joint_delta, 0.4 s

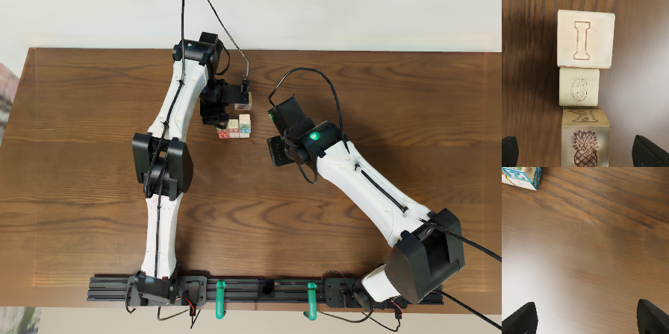R joints 34 97 78 -49 7 16, 343 -49 150, 38 10 -92, 27 -96 1, 60. L joints -12 141 137 -87 12 75, 459 122 106, -4 -20 -98, -100 -6 6, 68. Camera 27 37 896, 33 1 -94, 1 -100 0

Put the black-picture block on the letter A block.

R500500500500500500501 L537321275585517373501
